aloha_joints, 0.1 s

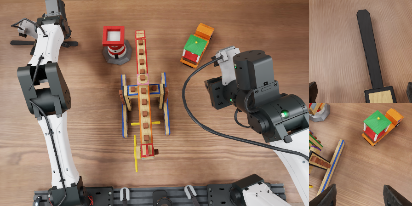R joints 20 65 70 -55 0 0, 287 -149 265, 61 21 -77, 33 -95 0, 49. L joints 7 152 129 -48 -42 -64, 549 431 29, 16 70 -70, 98 -20 2, 93. Camera 27 25 885, 31 -2 -95, -3 -100 1
[0.114, 2.652, 2.253, -0.836, -0.737, -1.119, 0.99, 0.354, 1.136, 1.223, -0.959, 0.006, 0.001, 0.52]

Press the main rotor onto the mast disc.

[0.114, 2.660, 2.240, -0.823, -0.718, -1.102, 1.00, 0.354, 1.136, 1.223, -0.959, 0.006, 0.001, 0.52]
